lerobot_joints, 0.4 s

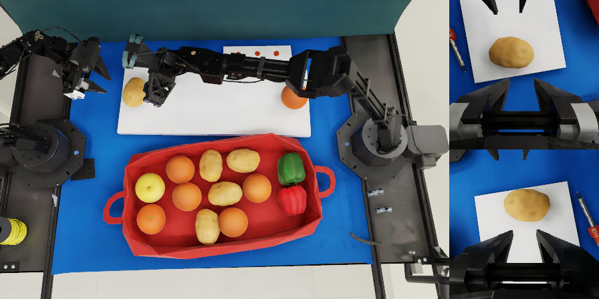R joints -15 41 -31 4 44 -5, 160 170 114, 12 58 -80, 98 -20 -1, 34. L joints 68 -24 53 -37 59 100, 162 287 123, -9 -52 -85, -98 22 -3, 35. Camera -300 -30 977, 30 -1 -95, -2 -100 0
{"right_j1.pos": -15.0, "right_j2.pos": 41.2, "right_j3.pos": -31.0, "right_j4.pos": 3.7, "right_j5.pos": 43.7, "right_j6.pos": -4.9, "right_grip.pos": 54, "left_j1.pos": 67.8, "left_j2.pos": -23.6, "left_j3.pos": 52.9, "left_j4.pos": -37.0, "left_j5.pos": 59.3, "left_j6.pos": 100.3, "left_grip.pos": 55}

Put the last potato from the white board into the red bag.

{"right_j1.pos": -15.4, "right_j2.pos": 42.5, "right_j3.pos": -32.7, "right_j4.pos": 4.2, "right_j5.pos": 43.5, "right_j6.pos": -5.5, "right_grip.pos": 54, "left_j1.pos": 69.0, "left_j2.pos": -21.2, "left_j3.pos": 52.5, "left_j4.pos": -38.5, "left_j5.pos": 58.8, "left_j6.pos": 101.7, "left_grip.pos": 54}
